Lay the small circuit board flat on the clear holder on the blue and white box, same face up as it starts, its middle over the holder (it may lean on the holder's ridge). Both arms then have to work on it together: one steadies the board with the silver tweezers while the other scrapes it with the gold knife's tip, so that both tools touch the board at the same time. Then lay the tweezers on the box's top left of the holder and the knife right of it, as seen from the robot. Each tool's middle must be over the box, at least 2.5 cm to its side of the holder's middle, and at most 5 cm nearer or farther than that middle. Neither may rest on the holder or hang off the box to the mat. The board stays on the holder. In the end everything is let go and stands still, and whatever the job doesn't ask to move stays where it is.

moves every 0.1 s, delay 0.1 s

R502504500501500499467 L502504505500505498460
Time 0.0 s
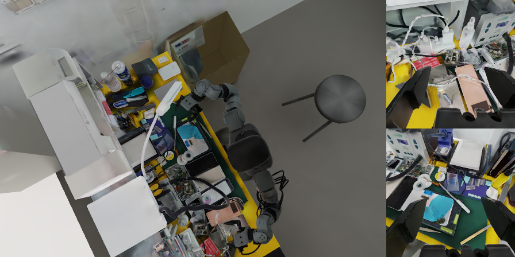C580 R486809319448559439425503566082e543805347 L535813186419558492486495599082e590811213

R503508499501500499467 L504508510500511497460
R504511499502499499480 L505510512500514496460
R504511498503499500500e513497501 L504509513499515496472
R504512499504499500500e514494503 L504508513499516496484e516491502
R506511496502498499500 L504508514499516496494e517488502
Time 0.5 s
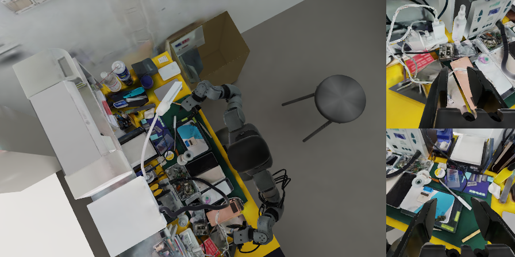C580 R488814319449562440426504567050e546806346 L537816190422563504501495600025e593811215

R504510496502498500500 L503507514500516497500
R505511497502498499500 L503506513499515498500
R505511497503499499500 L504507512499515497500
R505512498504499499500 L505509514500516496500
R505513499504499500500e512495501 L505508514500516496500e512485499
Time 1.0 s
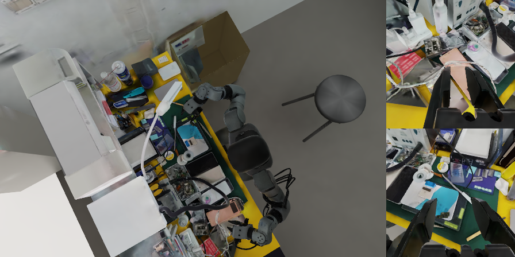C580 R490819318452564440425505566050e551805346 L539821196429567520523495597022e598807215

R505514499504499500500e512495501 L506509514500516496500e513483498
R503508497 L502504510500510499500
R502507497501499500500 L501503510501509501500
R504508498 L503504511501510499500
R505511498502499499500 L506507514502513498500e508486499
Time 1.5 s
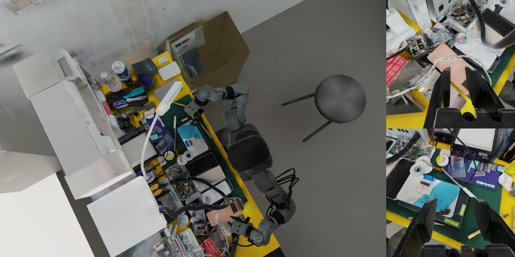C580 R492824318453567443425503566050e555804346 L541824200437571533540493592022e602802215

R503509500 L505506511501511498500e508483498
R502507500503499500500 L504504513502510500500
R502507500 L503502513503509502500
R503507500503500499500 L505503515504510501500
R503508500e505494502 L507504516504511501500e506488499
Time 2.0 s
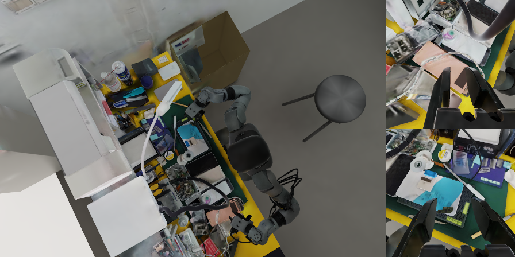C580 R494827317454569443424503565050e557804345 L544827206445571544553489584022e604798215

R502505500e504493503 L505502511503508501500e506484498
R502504498 L504500511504507502500
R501503498501499500500 L502498512505505504500
R503505499 L505500515506506503500
R503506500 L507501516507507503500e505491502
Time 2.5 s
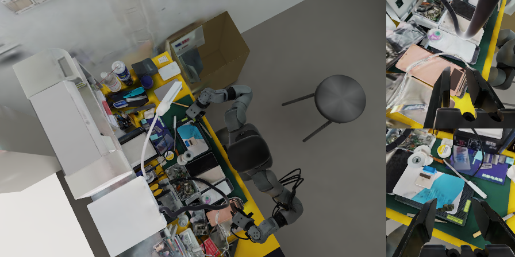C580 R495830317455570445425503566050e558803346 L546829211451568554563485576022e606795215

R503506499502499500500 L507501516507507503500e505487500
R502506500 L506499515507505504500
R502506500 L504497515508503506500
R502505500502499500500 L505496516509503505500
R502506501e502494503 L507497517509503504500e505493503
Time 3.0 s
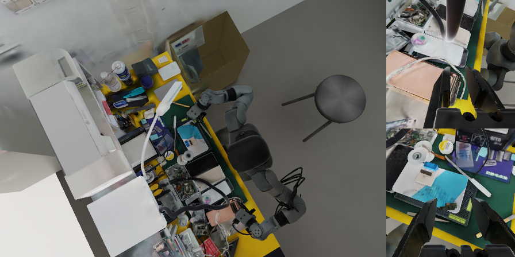C580 R496832316456571445424503565050e560802345 L550830218453561564569480569022e608793217

R502505501e502493504 L506497515508503504500e504490501
R502504499501499500500 L505497515508502505500
R501502497501499500500 L502496515509502506500
R501502498 L504497516509502505500
R502503499 L505497517509502504500e503494501
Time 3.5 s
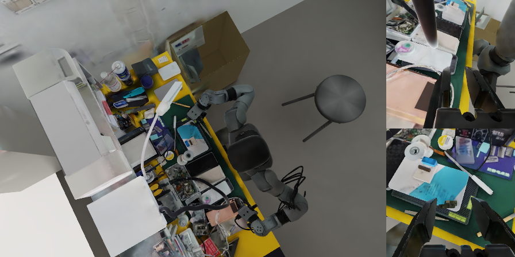C580 R496835317456573447424502565050e560801346 L552829225453550573574476563022e610791218

R502503499 L505497516508501504500e503491500
R502503499501499500500 L503497516508501504500
R502503500 L499496516507501505500
R502504501 L499497516507501504500
R502504501502500500500 L499497517506501504500
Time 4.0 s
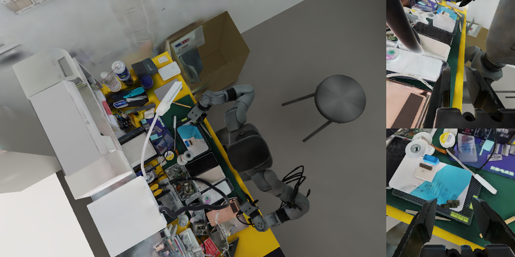C580 R497836316458573447424503565050e561801346 L554829232454539580577473558022e611790219

R501503501e500495503 L499497513505501503500e499494497
R501503500e500494504 L498498512504501502500e498492495
R502502499 L497497511504501502500
R502502497 L495497510504499502500
R502502498501499500500 L496497511503500502500
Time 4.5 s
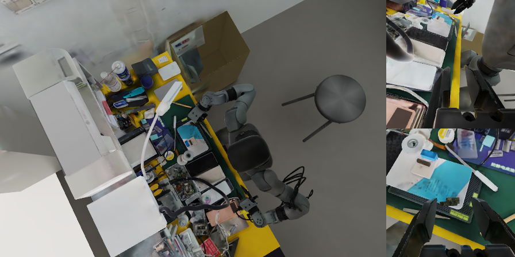C580 R498838317457575449424501565050e561800346 L554829237454535582578472556022e610789219

R501502499 L497498510
R501502500 L498498507
R501502500 L498499507e499496497
R501502500 L498499507502500501500e498496496
R501502500501499500500 L498499508
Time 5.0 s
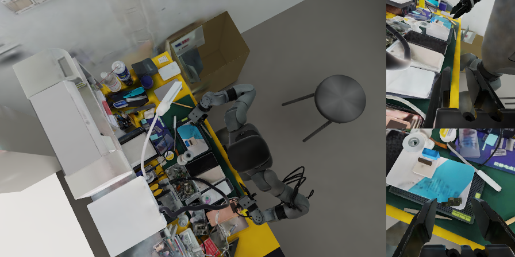C580 R498839316458575448424502565050e561799346 L552829240454533582579472555022e610789218

R501502500 L498498507
R501502501 L497498506
R501501500e499494504 L498498506
R501501500502500500500e499494504 L499499506502501501500
L499499505
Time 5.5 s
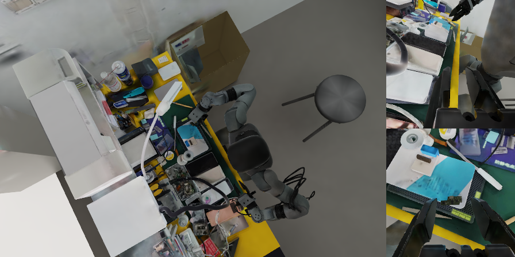C580 R499840317459576450424501565050e561799346 L551829242453531583579472555022e610789218

R501501498 L499499505
R501501498 L499499505
R501501498 L498499505
R501502499 L498499506
R502502499 L499499506
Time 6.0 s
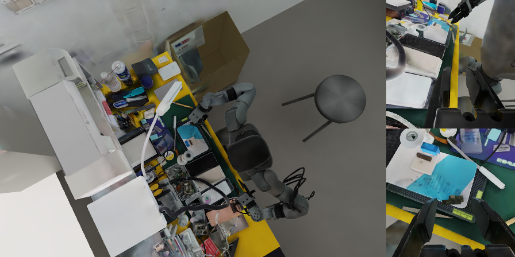C580 R499841316459576450424502565050e561798347 L551829243454530584579472554022e610789218

R502502500501499500500 L499499506502500501500
Re499495503 L499499505
L499499504
L500499502
R500499498 L500499502
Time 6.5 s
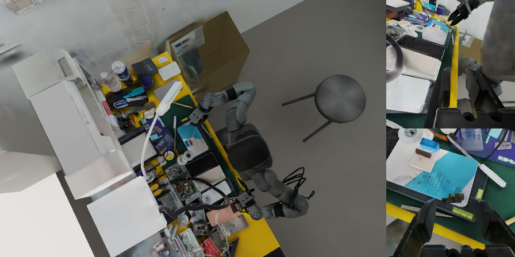C580 R500842317459577451424501565050e561797348 L550829245453528584579471554022e610790218

L500499502
L500499502
hold
hold
hold
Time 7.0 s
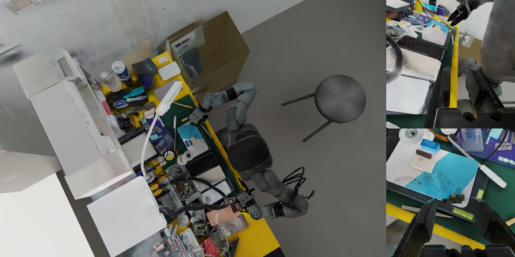C580 R500842316459577450424501564050e561797348 L550829245453528584579471554022e610790218

hold
R500501499
R500503499
R500505499
R500505501
R499506501
R499504501
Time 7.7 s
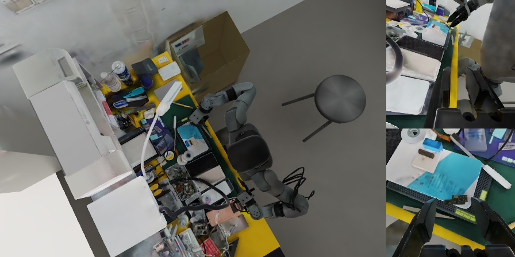C580 R500843315460576449423502564050e561797348 L550829245453528584579471554022e610790218

R499504501
R499504502
R499506502
R498506502
R498505501
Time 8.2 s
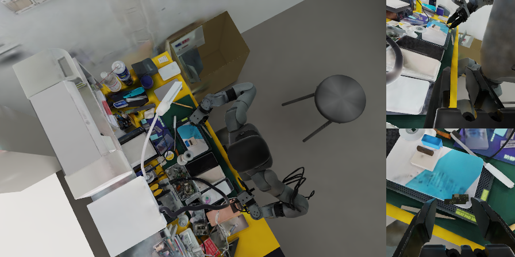C580 R500844315460577449423502564050e561798347 L550829245453528584579471554022e610790218

R499503501
R499502501e499498502
R500502502e499497502
R500502502
hold
